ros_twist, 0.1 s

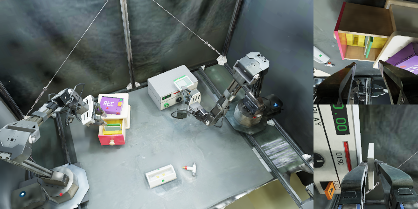R 206 -197 148, 99 14 0, 0 1 100, 10. L 186 212 143, -18 -48 -86, 97 -21 -9, 38. Camera -480 242 1075, 56 -24 -80, -39 -92 0

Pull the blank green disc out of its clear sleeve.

right_twist: {linear: {x: -0.067, y: 0.041, z: 0.014}, angular: {x: -0.09, y: -0.05, z: 0.20}}
right_gripper: {position: 0.000}
left_twist: {linear: {x: -0.013, y: -0.021, z: 0.006}, angular: {x: -0.02, y: 0.13, z: 0.12}}
left_gripper: {position: 0.038}
